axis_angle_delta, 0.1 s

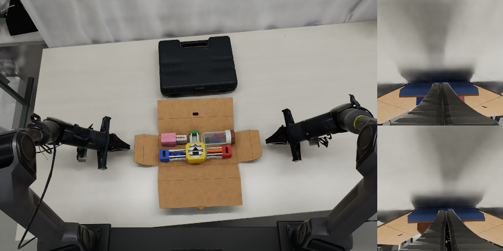R 290 -249 46, -3 71 -71, -100 -4 1, 0. L 280 214 44, 2 -71 -70, 100 3 -1, 0. Camera -2 1 868, 39 1 -92, -1 -100 -2

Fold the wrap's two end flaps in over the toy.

right position: -0.1 0.2 -1.5; rotation: -0.45 0.36 -0.82 1.1
left position: -0.3 -0.1 -1.1; rotation: 0.82 0.19 0.54 0.6
